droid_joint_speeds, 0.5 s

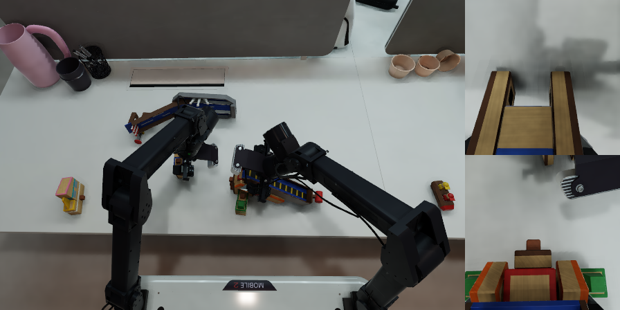R joints 35 101 77 -36 -26 -41, 318 0 116, 9 61 -78, 99 -14 0, 67. L joints -24 126 106 -78 -23 62, 392 210 58, 1 41 -91, -100 -4 -2, 63. Camera 2 7 865, 46 4 -89, 1 -100 -4

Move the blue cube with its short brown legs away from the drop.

[0.00, 0.00, 0.00, 0.00, 0.00, 0.00, 0.70, -0.01, 0.01, -0.01, 0.01, 0.00, 0.00, 0.75]
